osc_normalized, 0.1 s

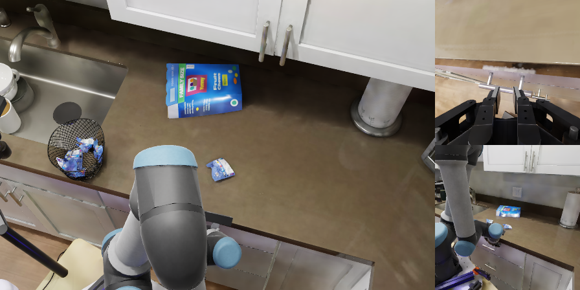R 331 40 -50, 27 55 -79, 43 -80 -41, 20. Camera -84 -296 1371, 43 27 -86, 53 -85 0

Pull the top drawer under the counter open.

[0.008, 0.018, -0.024, 0.000, 0.000, 0.000, 0.99]
